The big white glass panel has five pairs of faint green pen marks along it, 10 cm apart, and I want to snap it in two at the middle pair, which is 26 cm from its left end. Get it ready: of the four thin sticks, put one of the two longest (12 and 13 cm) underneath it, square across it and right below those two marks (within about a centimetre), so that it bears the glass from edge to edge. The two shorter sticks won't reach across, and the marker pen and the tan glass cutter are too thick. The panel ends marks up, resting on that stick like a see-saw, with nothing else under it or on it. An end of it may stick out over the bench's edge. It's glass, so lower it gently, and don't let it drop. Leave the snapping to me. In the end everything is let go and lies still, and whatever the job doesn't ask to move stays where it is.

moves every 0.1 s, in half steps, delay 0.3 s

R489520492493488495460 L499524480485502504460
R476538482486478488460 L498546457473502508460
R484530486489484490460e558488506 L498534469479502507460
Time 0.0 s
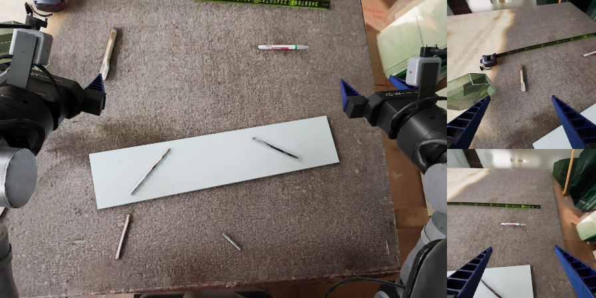C572 R597653330484556581598501519097e612651224 L465659325519560578597499478097e457643214

R480530487489482490465e569484510 L503534468479502507460
R478544483486474486477 L500546458473502508460
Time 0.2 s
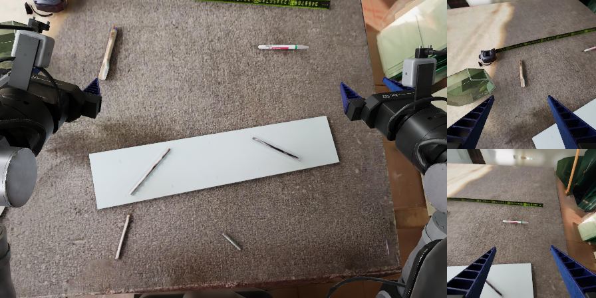C572 R595657328481561577597498526065e616650225 L464663321517568572597499477065e456642214

R482532487489480490490 L501534468479504505460
R484530486489482490500 L498534469479502507472
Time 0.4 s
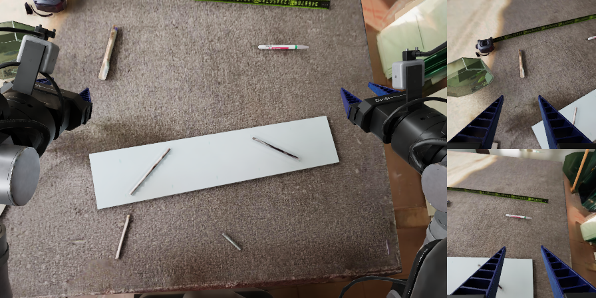C572 R594659327479563575595496530046e620649226 L464666318516572568597499477044e454641214

R475540480486476488500e535484523 L498548457471502508488
R482532487487482490500e533484521 L503536468479502505500
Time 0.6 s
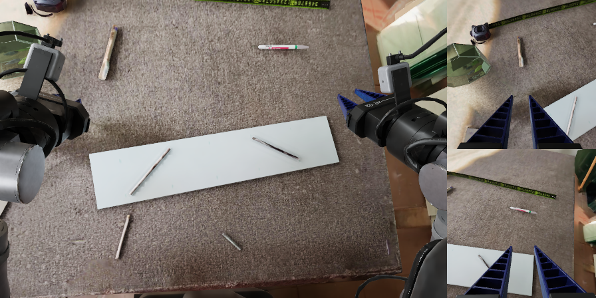C572 R591664325475568569592494539036e624648227 L464671314515579559597500476006e453640215

R484532488487482490500 L500534470479502507500
R476540482486476488500 L498546457472504510500e474478514
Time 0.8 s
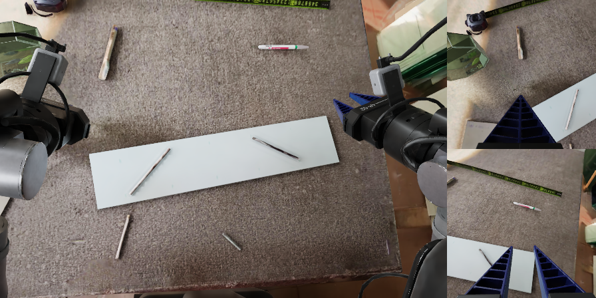C572 R589667323472572564589493546036e626647229 L464675310514584553597500475000e452640216

R482530485489482490500 L499536467479502505500e471476508
R482530485489482490500 L499538465477502507500
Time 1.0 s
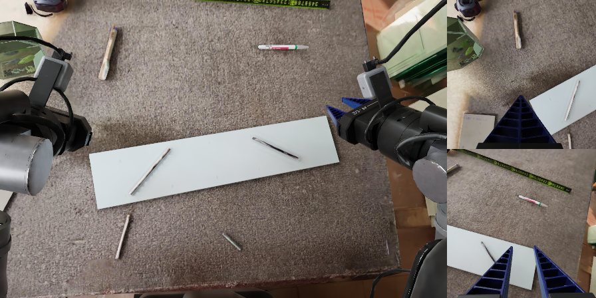C572 R587671322471576558584492553036e628645231 L464679306511589544597500474000e450638218

R476540482486476488500 L498548455471504508500
R482532487487482490500e516484527 L501534468479504505500
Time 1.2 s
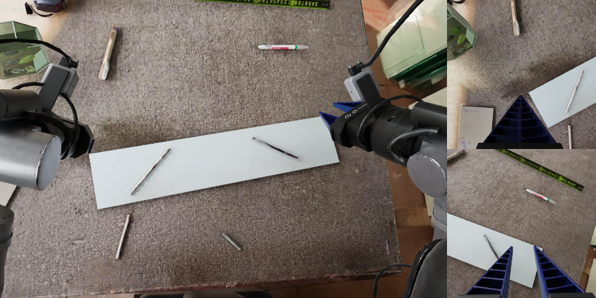C572 R585673320470578554581491558036e629645233 L464682303510592539596500474000e449637218

R484530488489482490500e518482531 L499536467479502507500e477476517
R480538483486476486500 L498546457470502510500e474470527
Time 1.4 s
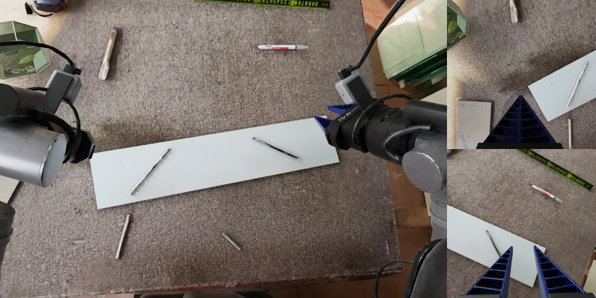C572 R583677319469582548576491565036e629644235 L464687299508595529596500472000e448636220

R482532485489482490500 L497536467477502507500
R482530487489482490500 L499536467479502505500
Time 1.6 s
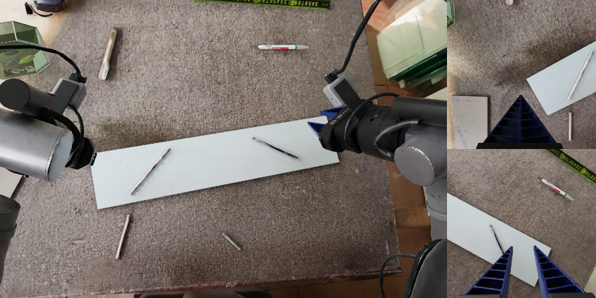C572 R581681317469586541570491571036e631642239 L464692294505598519596500472000e445633222

R478538483486478488500 L498544459473502508500
R482530485489482490500e505482533 L499536465477502507500e486478528
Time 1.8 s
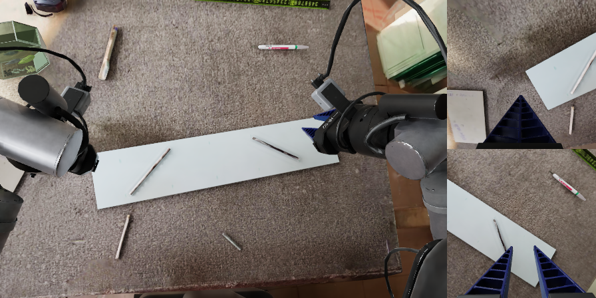C572 R579684315470589535565492576036e630641242 L463695291503599511596500471000e444632224

R482530485489482492500e505480533 L502514488492502503500e475468519
R486532488488480488500 L494502499
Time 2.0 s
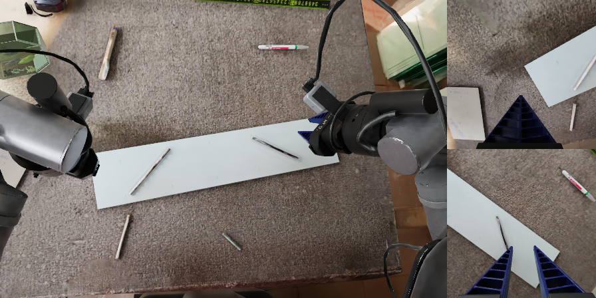C572 R578687314471591530560493580036e630641244 L463699287501600503596500471000e444632226

R482530487489482490500
R487516492495490495500
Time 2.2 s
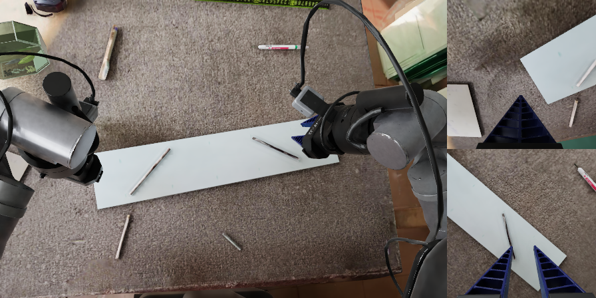C572 R576690312472593525554494584036e630639247 L463701286500600500596500470000e443630228

R491514493495492495500 Le483476508
R491516493493490495500e503484523 Le478470509
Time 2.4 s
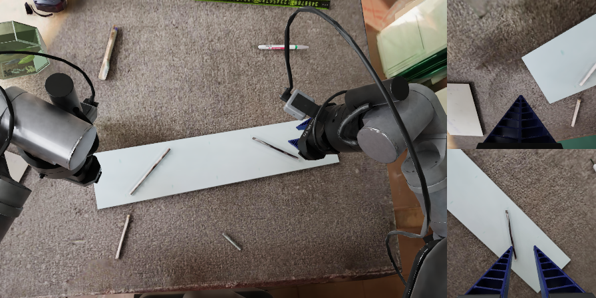C572 R574693311474594520549495587036e629638249 L463701285500600499595500470000e442629229

R489516490493490495500e504482525
R497512495497494495500
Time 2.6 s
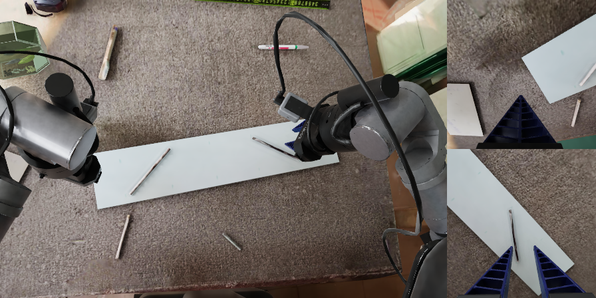C572 R573695311475595518546496588036e628637251 L464701286500600500595500470000e441627229

R493510495496494497500
R494510497496494497500 Le489482506
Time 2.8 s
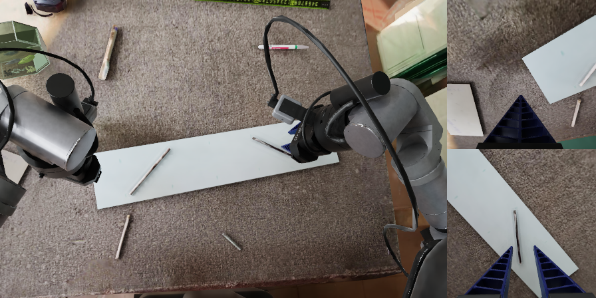C572 R572696310476596514543498590036e628636253 L463701286500600499595500470000e439625230

R493510495496494497500 Le487480506
R493510493496494497500e500488516
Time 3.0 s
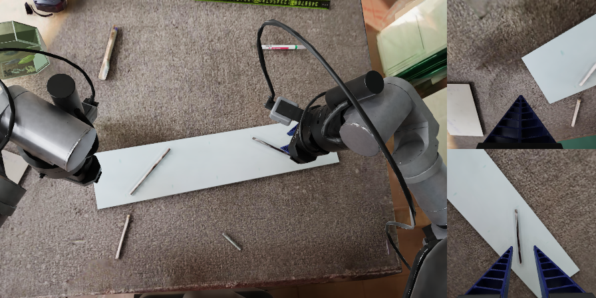C572 R572698309477596512541499591036e627635255 L463701286500600500595500470000e439624230

R495506495498494498500e506486517
hold
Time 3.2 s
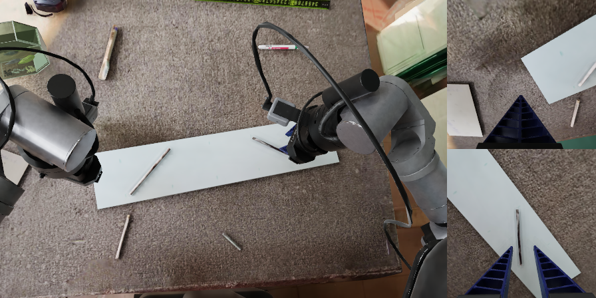C572 R571699309477597510539500592036e627635256 L463701286500600500595500470000e438623230

hold
hold
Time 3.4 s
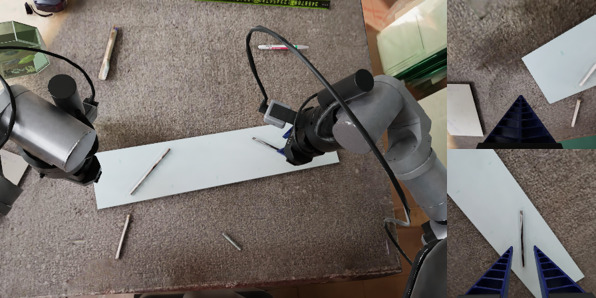C572 R570699308478597509537500593036e627634256 L463701286500600500595500470000e438623231

hold
R500524498500500500488
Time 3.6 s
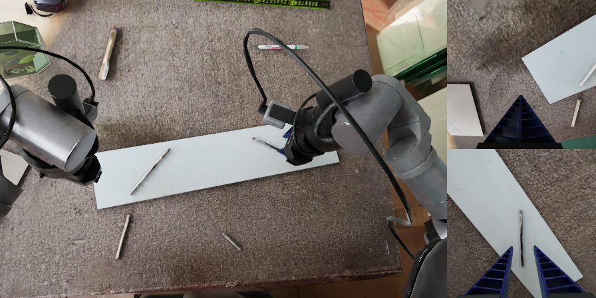C572 R571699308478597509537499593036e627634257 L463701286500600500595500470000e438623231

R499548494500500500488
R499544490498500500493
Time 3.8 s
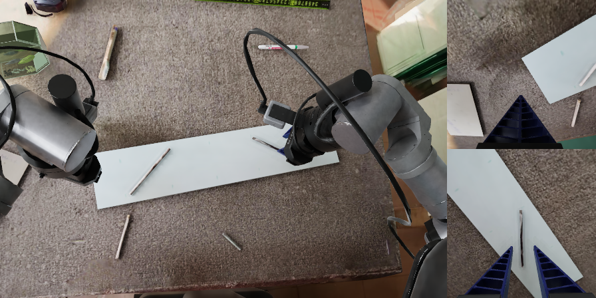C572 R571700309478597510537499593034e628634257 L463701286500600500595500470000e438623231

R499522494
R498508500 Le491486505
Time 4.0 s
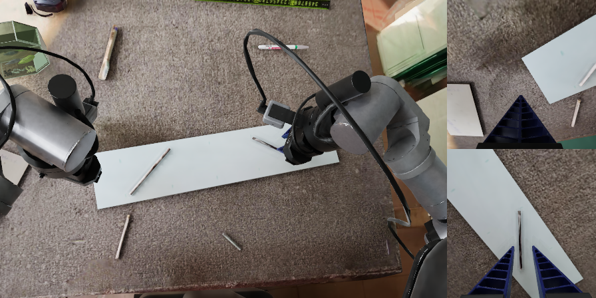C572 R571703309478597510537499593025e627634256 L463701286500600500595500470000e438623231

R498508498 Le491484505
R499506496
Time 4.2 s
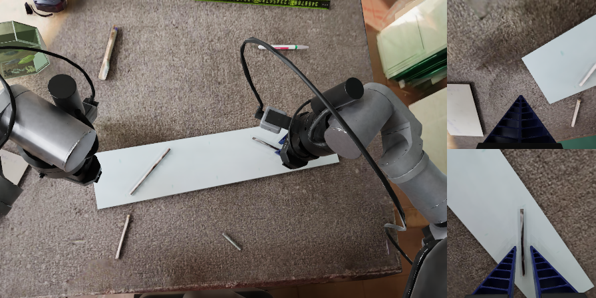C572 R571706308478597510538499593025e627635255 L463701286500600500595500470000e437622231

R499506496
R498504498500500500476
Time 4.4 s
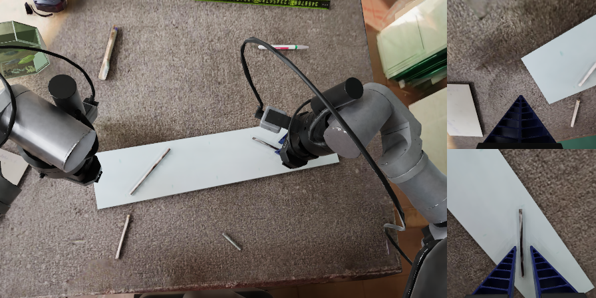C572 R571706308478597510538499593025e627635255 L463701286500600500595500470000e437621231

R496502497498500500476
R496502497498500500488
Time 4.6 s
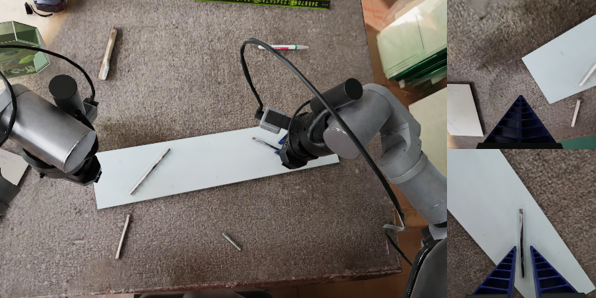C572 R571707308478597510538499593025e627635255 L463701286500600500595500470000e437621231

hold
hold
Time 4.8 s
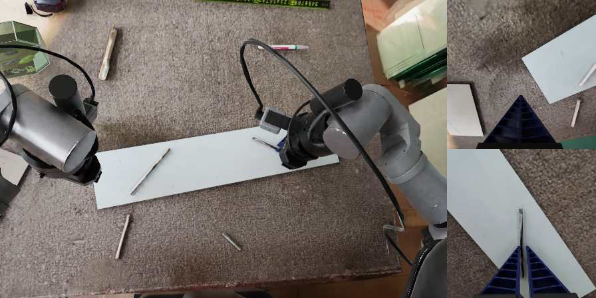C572 R571707308478597509538499593005e627635255 L463701286500600500595500470000e437621231

hold
R498474502
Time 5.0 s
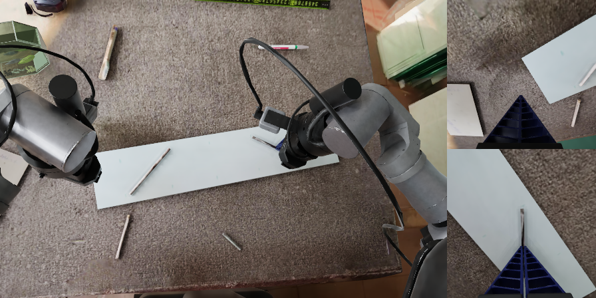C572 R571707308478597509538500593005e626635255 L463701286500600500595500470000e437621231

R497448508
R488454543
R484480566
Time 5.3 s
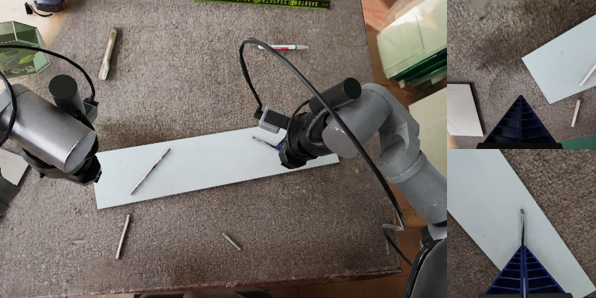C572 R571706307478597508538501593005e626635256 L463701286500600500595500470000e437621231

R483492564 Le493488503
R483496564 Le493486505
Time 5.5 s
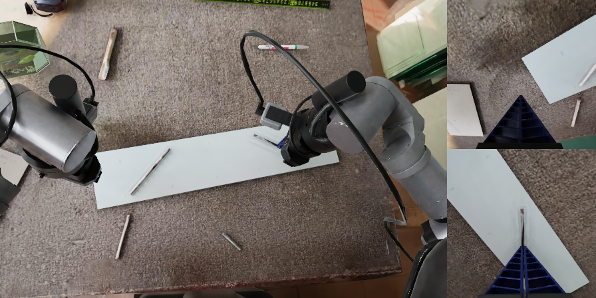C572 R570701311478597509537500593005e625633259 L463701286500600500595500470000e437621231

R480498568
R480498568
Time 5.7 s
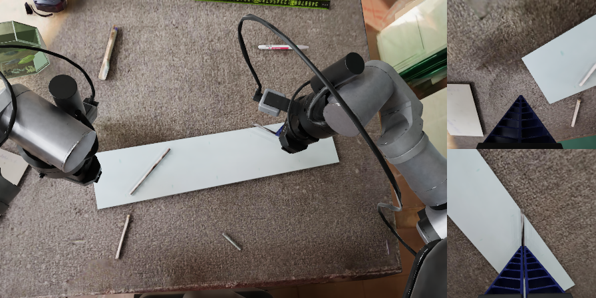C572 R568700317478597509537500593005e621631263 L463701286500600500595500470000e436620232

R483502564 L503508510
R484506556 L505514521
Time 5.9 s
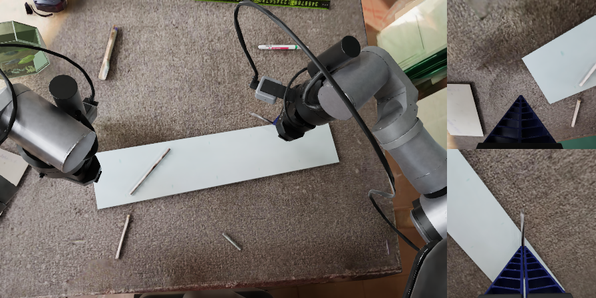C572 R566700324478597509537500593005e616628267 L463701286500600500595500470000e436619232

R487508549 L507516523
R491506535 L504512517
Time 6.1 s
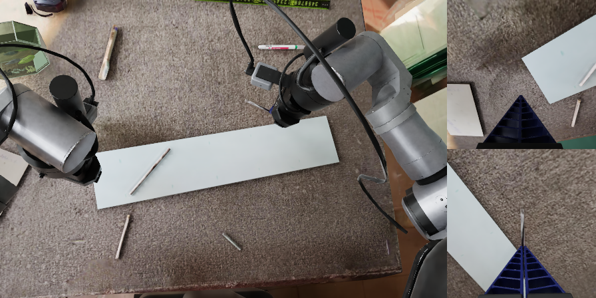C572 R564700332478597509537500593005e610624272 L463702287500600500595500470000e437620233

R495514518 L504512515
R497520506 L504512517
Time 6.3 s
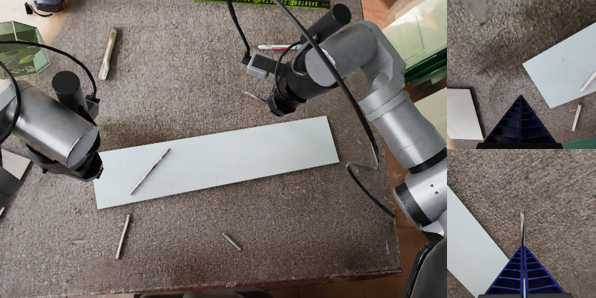C572 R563701336478597509537500593005e606622274 L464703289500600500595500470000e438620234

R498522500 L504512517
R498518502 L502510512
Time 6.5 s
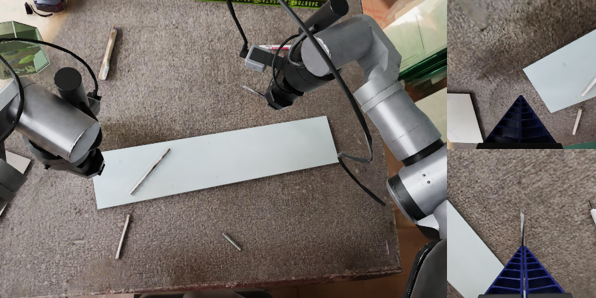C572 R562702338478597509538500593005e603620275 L464704290500600500595500470000e439621236

R498514502 L503508510
R498510502 L503508508
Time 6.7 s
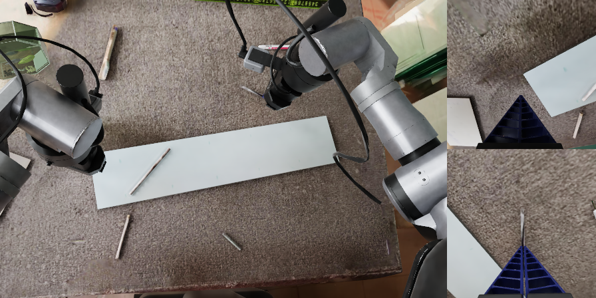C572 R562705338478597509538500593005e601620276 L464705292500600500595500470000e440622237

R498508500 L505510505
R498508500 L506510501
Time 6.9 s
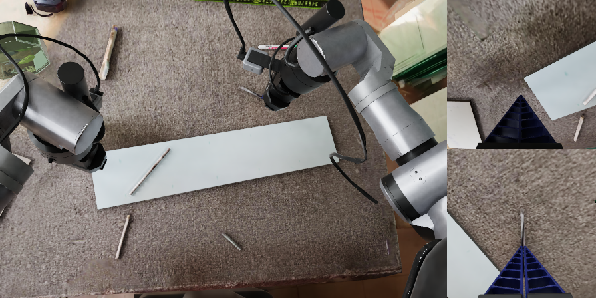C572 R562706338478597509538500593005e600619276 L465706293500600500595500470000e440622238

R498508500 L508512501
R498506500e503494505 L506508503
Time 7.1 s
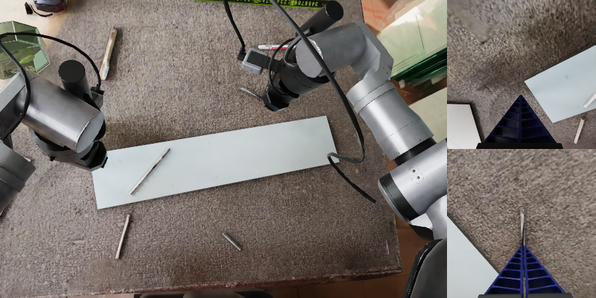C572 R562707338478597509538500592005e599619276 L465707294500600500595500470000e441623239

R496502501e507494505 L502504500
R506500503
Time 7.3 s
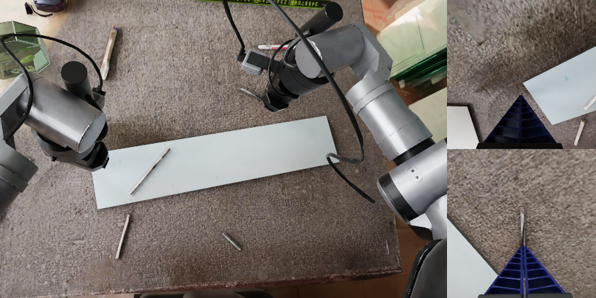C572 R563708338478597509538500592005e599619276 L465708294500600500595500470000e442623239

hold
hold
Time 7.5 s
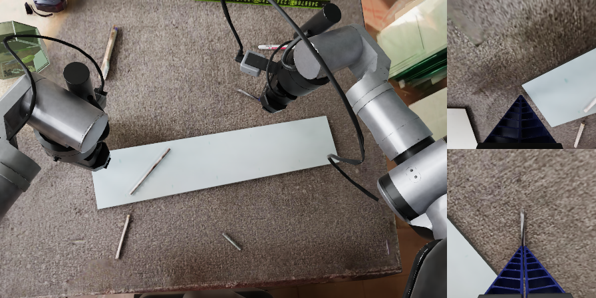C572 R562708338478597509538500593005e599618276 L466708294500600500595500470000e442624239

hold
hold
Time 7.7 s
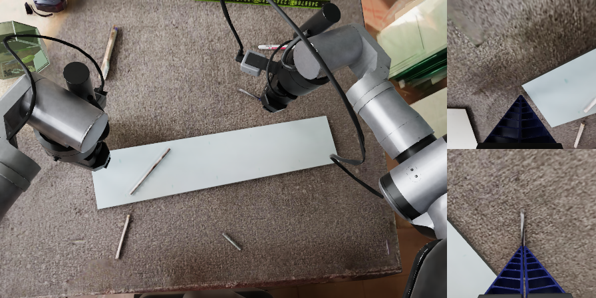C572 R562708338478597509538500593005e599618276 L466708294500600500595500470000e442624239

hold
hold
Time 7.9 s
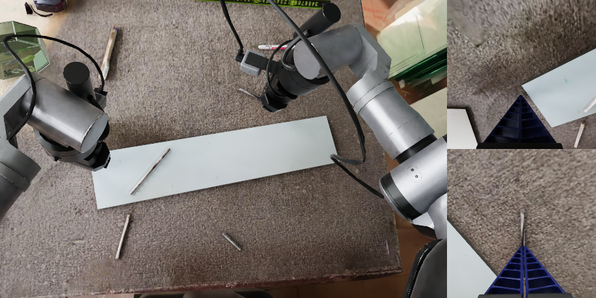C572 R562708338478597509538500593005e599618276 L466708294500600500595500470000e442624239

hold
R500500500500500500516 L508500501
R500498500500500500516 L516500504
R500486500500500500512 L518498505
R500472500 L516498504
R519458497502502500481 L520500505
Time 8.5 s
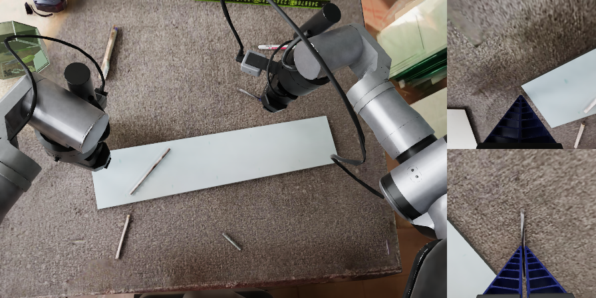C572 R562708338478597509538500593018e600618276 L467708294500600500595500470000e443624239

R537450493502504500481 L521500505
R544450492502504500492 L520500503
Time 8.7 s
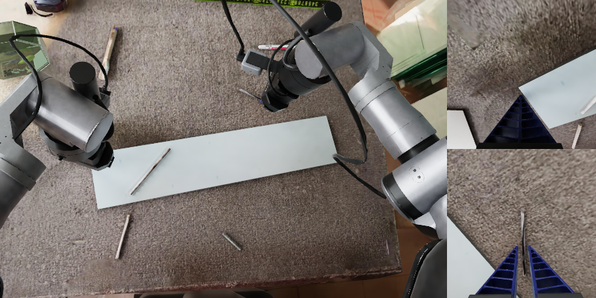C572 R562705338478597509538500593019e602619276 L468708294499600500595501470000e443625240

R546470488502512500500 L521500505
R559492484500518498500 L527500506
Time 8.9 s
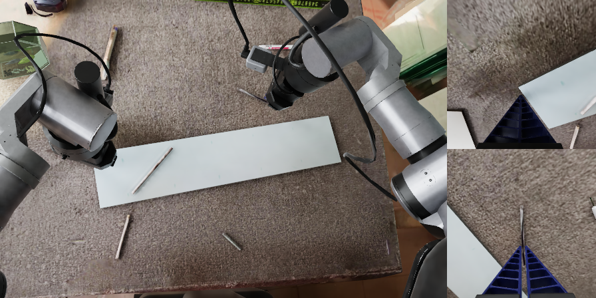C572 R568699337479597510540500592000e610619275 L470708295499600500595501470000e444625241

R570502480501520496500 L529500506
R567500483500520498500 L533500507
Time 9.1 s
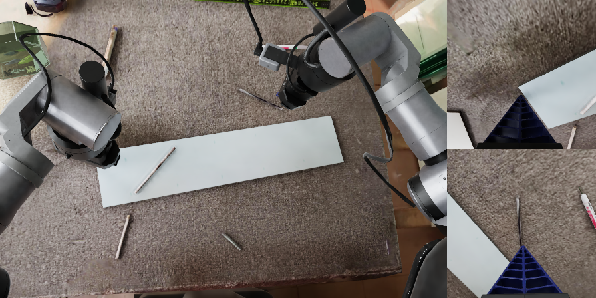C572 R571697336479597511544499590000e615620274 L471708296499600500595501470000e445626242

R567502483500522498500 L537500509
R567502483500522498500 L541500510
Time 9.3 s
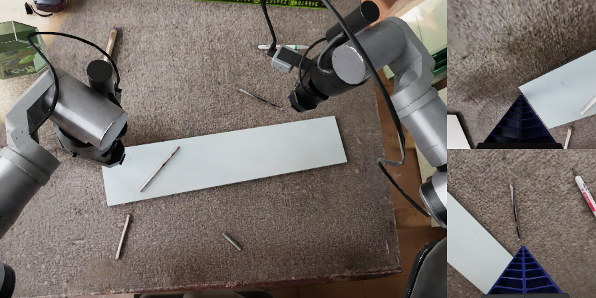C572 R579697334482598512550498586000e621621272 L473708296499600500595501470000e446626243

R567500481500520498500 L545500513
R569500484501522496500 L551500513
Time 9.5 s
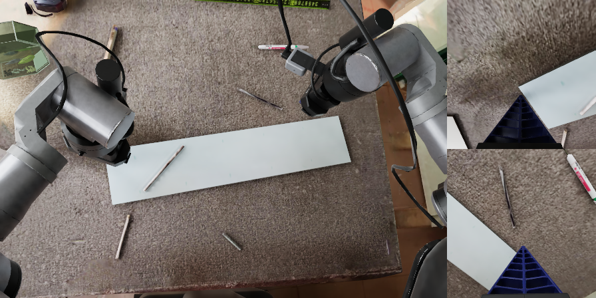C572 R588697332484598514559498581000e627622268 L478708297499600500595501470000e448627245

R569500484503522496500 L555498514
R567502483502520498500 L551498513e524498530
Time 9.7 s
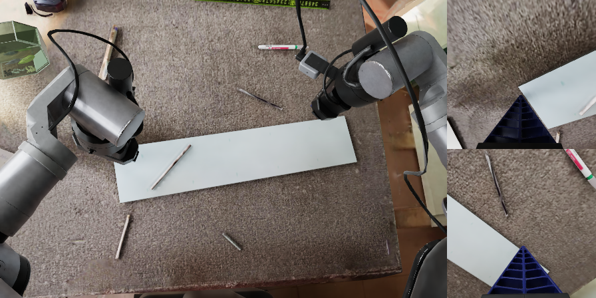C572 R593698331486598515563497577000e631623266 L480708298499600500595501470000e450628246

R569502484500520498500 L550500515e524496530
R567500485500522498500 L552500516
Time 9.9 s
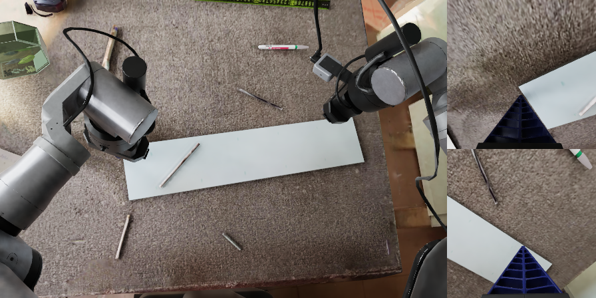C572 R602698329489598517571496571000e636623262 L487708300499600500595500470000e454629249

R567500483500522498500 L555500514
R569502482500522498500 L553498514
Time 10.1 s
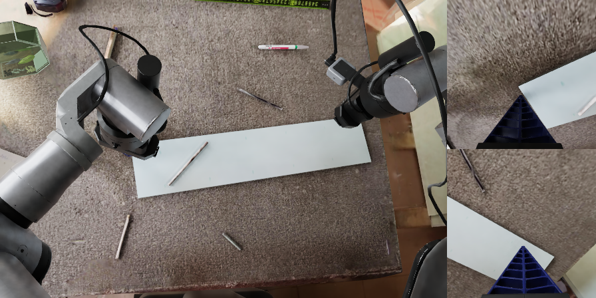C572 R609698327492598518576495565000e640623259 L492708302499600500595501470000e457629252

R569502484503522496500 L551498513
R569502486503522496500 L550500515
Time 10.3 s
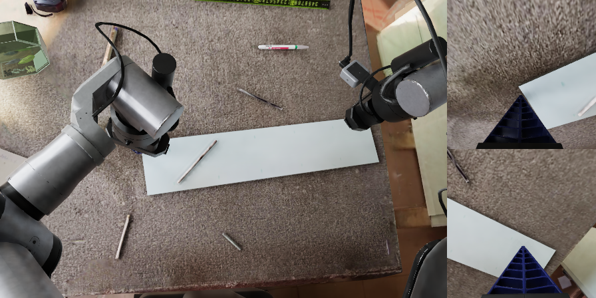C572 R617698325494598518581494559000e644622256 L497708303499600500595500470000e460630255

R569500486500522498500 L550500515
R569500484500522498500 L553500514e532492527
